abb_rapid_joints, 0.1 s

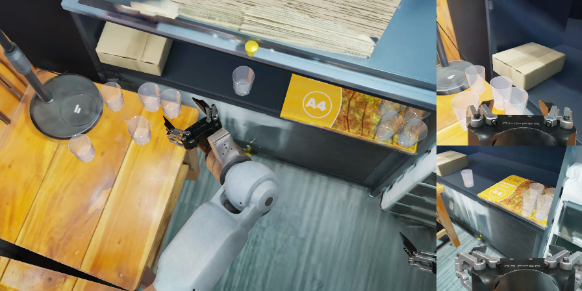R joints -112 77 73 136 17 -32 -38, 295 -339 128, 78 19 -60, 26 -97 2, 104. L joints 37 -84 13 -91 -46 17 -81, 598 130 88, 77 44 -47, 50 -87 0, 76. Camera 124 84 1196, 33 -3 -95, -9 -100 0
T_ROB_R: MoveAbsJ [-111.8,77.2,72.9,135.9,17.0,-32.2,-38.4], vmax, fine, tool0;
T_ROB_R: g_MoveTo 103.6;
T_ROB_L: MoveAbsJ [36.6,-84.5,13.0,-90.9,-45.8,17.3,-81.5], vmax, fine, tool0;
T_ROB_L: g_MoveTo 76.2;

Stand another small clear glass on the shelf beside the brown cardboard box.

T_ROB_L: MoveAbsJ [36.5,-84.3,12.8,-89.9,-45.9,16.8,-80.5], vmax, fine, tool0;
T_ROB_L: g_MoveTo 77.3;
